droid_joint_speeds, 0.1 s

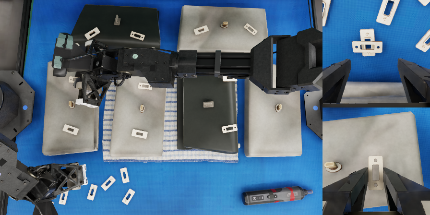R joints -4 49 -37 0 34 0, 58 232 95, 6 70 -71, 100 -8 0, 15. L joints -42 -1 43 -1 50 38, -185 264 45, 2 2 -100, -17 99 1, 52. Camera -159 12 778, 21 1 -98, 1 -100 -1

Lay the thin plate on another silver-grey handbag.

[-0.08, 0.08, -0.10, 0.08, 0.03, -0.10, 1.00, 0.03, 0.24, -0.02, 0.05, -0.18, 0.14, 0.12]
